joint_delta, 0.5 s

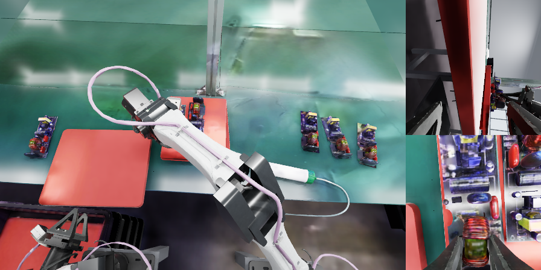R joints 48 134 119 -60 19 49, 388 116 104, 40 -3 -91, -7 -100 1, 22. L joints 104 137 40 -62 68 70, 123 380 25, 98 -12 -14, 14 -2 99, 56. Camera 91 0 696, 44 2 -90, 5 -100 0

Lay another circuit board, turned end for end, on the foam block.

R500505481520504510528 L500500500500500500499
